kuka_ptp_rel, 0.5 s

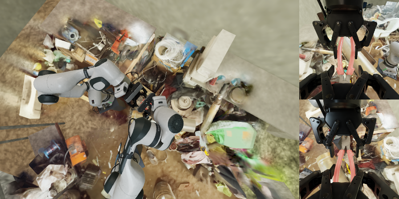R joints 45 -1 -9 -76 23 80 -75, 364 35 620, -17 36 -92, 90 43 0, 59. L joints -17 -46 -6 -131 -40 119 50, 345 70 612, 31 -68 -67, -90 -43 1, 72. Camera 346 -29 1394, 6 13 -99, 91 -41 0

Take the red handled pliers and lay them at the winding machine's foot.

R: PTP_REL {A1 -0.04, A2 0.06, A3 0.05, A4 0.07, A5 -0.06, A6 -0.03, A7 0.02}
R: GRIP(18.6)
L: PTP_REL {A1 -0.20, A2 -0.15, A3 0.14, A4 -0.31, A5 -0.12, A6 0.33, A7 0.08}
L: GRIP(28.2)
